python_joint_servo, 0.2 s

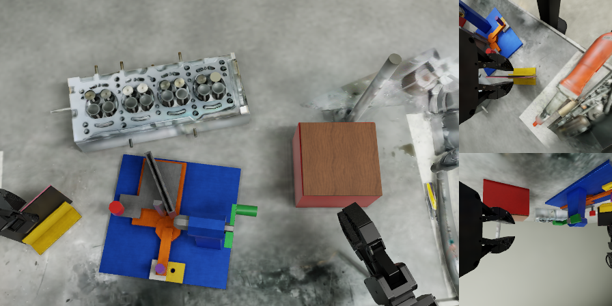R joints 63 -24 -13 -141 71 -9 -16, 303 -207 164, 94 35 -1, 1 0 100, 35. L joints -105 81 -100 -124 -123 -78 35, 367 373 127, 10 -12 -99, 76 66 0, 30. Camera 156 16 993, 32 -3 -95, -9 -100 0
right.servo_j([1.103, -0.418, -0.219, -2.468, 1.234, -0.154, -0.279])
right.gripper.move(0.035)
left.servo_j([-1.840, 1.421, -1.749, -2.164, -2.155, -1.364, 0.610])
left.gripper.move(0.030)

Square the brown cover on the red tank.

right.gripper.move(0.036)
left.servo_j([-1.903, 1.537, -1.726, -2.228, -2.225, -1.321, 0.730])
